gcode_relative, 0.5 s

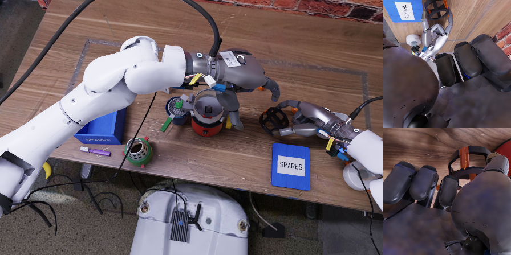R 524 -211 75, -17 65 -75, -95 9 29, 71, tips -59 -125 233, -62 -211 234, -20 -138 138, 3 -141 131, 16 -149 122. L 464 -95 258, -14 -26 -96, 77 -63 5, 93, tips -83 120 213, -86 228 212, -36 150 119, -14 155 117, 2 161 108. Camera 187 0 810, 36 6 -93, 17 -99 0

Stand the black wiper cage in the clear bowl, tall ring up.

T1 G91 G1 X-14.2 Y10.2 Z20.6 A16.2 B11.9 C-0.9 S27.9
T2 G91 G1 X-8.3 Y-17.6 Z-11.2 A-0.3 B-1.2 C-2.8 S95.0
